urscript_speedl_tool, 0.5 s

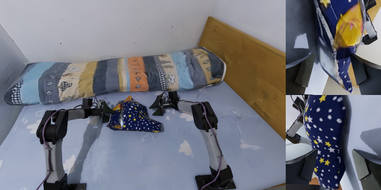R 74 777 554, -95 30 4, 30 95 -2, 86. L -225 768 500, 92 31 23, 29 -95 11, 86. Camera 812, 0 73 68, 100 0 0

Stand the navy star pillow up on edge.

speedl(in_tool([-0.034, -0.032, 0.041, 0.04, -0.10, -0.03]), a=5) # right
rq_move(0) # right
speedl(in_tool([-0.018, 0.028, 0.034, -0.05, -0.07, 0.04]), a=5) # left
rq_move(0) # left
